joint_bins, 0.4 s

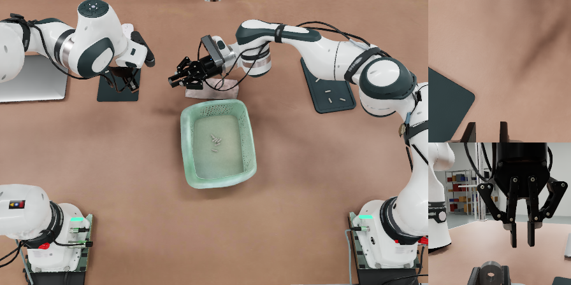R joints 4 87 63 -69 34 129 -121, 462 158 145, -43 90 0, 90 43 -1, 22. L joints 3 4 -31 -137 5 140 28, 443 297 146, 0 0 -100, -86 -51 0, 25. Camera -94 18 1035, 35 0 -94, -1 -100 -1

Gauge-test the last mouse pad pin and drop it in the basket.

128 128 128 128 128 128 128 0 146 162 150 160 146 127 159 69
